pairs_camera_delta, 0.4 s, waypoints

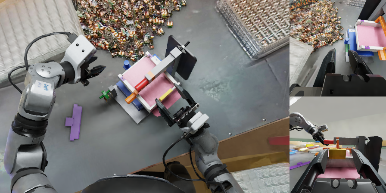R 59 -5 609, -61 -77 -19, 75 -64 16, 58. L -125 -90 634, 54 -31 79, 69 70 -19, 31. Camera 718, 0 -28 -96

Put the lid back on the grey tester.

R: position x=+20 y=+37 z=+7 rotation rx=-0.5 ry=-0.8 rz=-1.2 grip=+1 | L: position x=+0 y=+0 z=+0 grip=+1
